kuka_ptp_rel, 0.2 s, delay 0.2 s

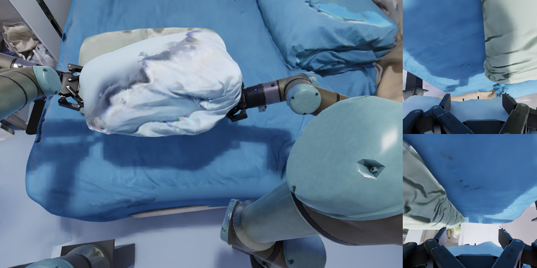R joints 61 -83 122 -97 -35 -131, 481 -169 170, 13 87 -48, -99 11 -6, 86. L joints 94 -71 105 -113 -151 115, 537 240 204, -4 -88 -48, 98 -13 16, 87. Camera 84 -18 759, 43 -12 -89, -12 -99 7

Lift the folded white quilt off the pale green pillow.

R: PTP_REL {A1 -0.32, A2 -1.48, A3 1.47, A4 0.40, A5 -0.18, A6 -0.48}
R: GRIP(86.4)
L: PTP_REL {A1 0.42, A2 -1.05, A3 1.21, A4 0.57, A5 0.10, A6 0.84}
L: GRIP(86.5)
